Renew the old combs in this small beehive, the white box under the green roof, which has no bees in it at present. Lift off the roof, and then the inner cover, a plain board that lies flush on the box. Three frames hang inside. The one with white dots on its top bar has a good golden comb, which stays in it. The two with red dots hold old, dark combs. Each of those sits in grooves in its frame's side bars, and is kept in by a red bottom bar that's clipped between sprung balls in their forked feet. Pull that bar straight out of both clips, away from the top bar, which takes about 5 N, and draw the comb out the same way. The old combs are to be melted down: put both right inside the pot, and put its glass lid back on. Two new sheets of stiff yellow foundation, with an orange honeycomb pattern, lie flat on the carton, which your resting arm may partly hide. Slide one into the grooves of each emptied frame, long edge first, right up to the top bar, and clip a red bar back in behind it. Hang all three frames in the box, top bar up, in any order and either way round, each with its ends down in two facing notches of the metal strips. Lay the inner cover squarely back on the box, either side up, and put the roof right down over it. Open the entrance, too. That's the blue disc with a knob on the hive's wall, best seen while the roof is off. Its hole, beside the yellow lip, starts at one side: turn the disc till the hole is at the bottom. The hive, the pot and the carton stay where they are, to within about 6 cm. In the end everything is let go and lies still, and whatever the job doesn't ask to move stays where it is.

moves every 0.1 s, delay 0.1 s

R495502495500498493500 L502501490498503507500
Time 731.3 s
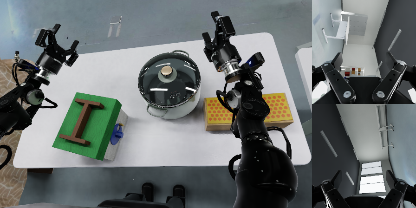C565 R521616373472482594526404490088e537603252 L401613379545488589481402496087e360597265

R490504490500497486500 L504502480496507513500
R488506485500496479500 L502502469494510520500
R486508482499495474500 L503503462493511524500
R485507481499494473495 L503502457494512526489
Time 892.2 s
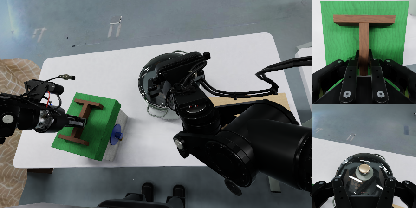C565 R490614327475557578404497471065e541535247 L412639297507597525597499477036e381524264

hold
L499501498e503499500
L499502497e504499500
L499501498
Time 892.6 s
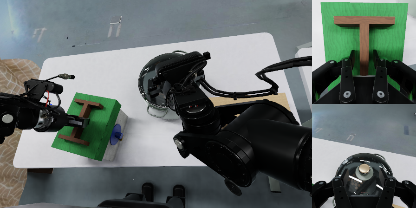C565 R490614327475557578404497471065e541535247 L412640297508596525597498477040e381524264

hold
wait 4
L500485499
L499469499
L488464504501500500506
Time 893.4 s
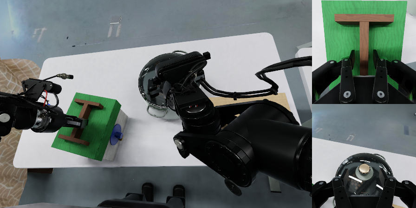C565 R490614327475557578404497471065e541535247 L412634296507597524597498477040e379521260

L476468505501500500506
L467473504501499500514
L465476504501499499511
L472482503501499499511
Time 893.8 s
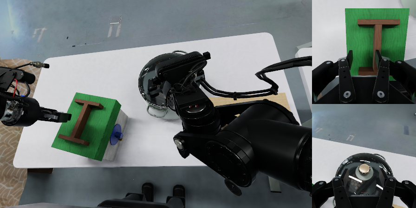C565 R490614327475557578404497471065e541535247 L399623297506597524597500476055e369517250

L480486505501499499506
L491492503e484505493
L497496503e490505498
hold
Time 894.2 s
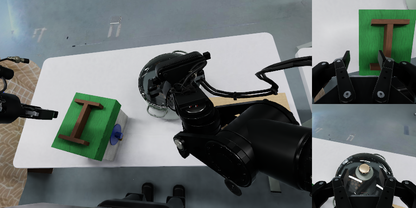C565 R490614327475557578404497471065e541535247 L394620298507597525597499477060e362518245

hold
hold
hold
hold
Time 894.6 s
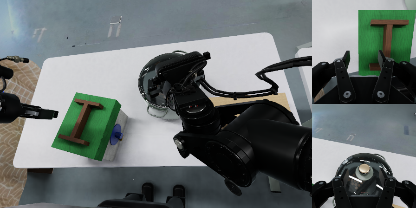C565 R490614327475557578404497471065e541535247 L394620298507597525597499477060e362518245

hold
hold
hold
hold
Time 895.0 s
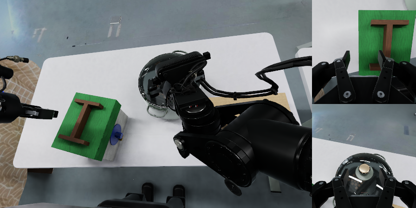C565 R490614327475557578404497471065e541535247 L394620298507597525597499477060e362518245

hold
hold
hold
hold
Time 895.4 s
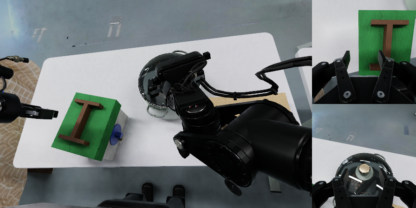C565 R490614327475557578404497471065e541535247 L394620298507597525597499477060e362518245

done
